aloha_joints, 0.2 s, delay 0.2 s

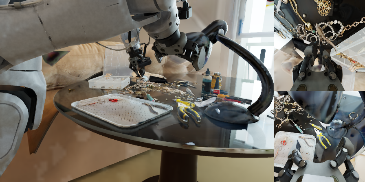R joints -109 -79 124 -133 -51 -30 63, 350 -339 161, 77 23 -59, 28 -96 -2, 121. L joints -7 -81 38 -56 49 -37 -21, 575 114 58, 31 -3 -95, -87 40 -30, 4. Camera -97 -686 198, 62 76 -21, 78 -63 1
[-0.131, -1.409, 0.667, -0.976, 0.850, -0.650, -0.375, 0.03, -1.898, -1.381, 2.167, -2.329, -0.886, -0.517, 1.095, 1.00]

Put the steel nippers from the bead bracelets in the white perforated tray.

[-0.178, -1.398, 0.637, -1.199, 0.784, -0.567, -0.529, 0.00, -1.898, -1.381, 2.167, -2.329, -0.886, -0.517, 1.095, 1.00]
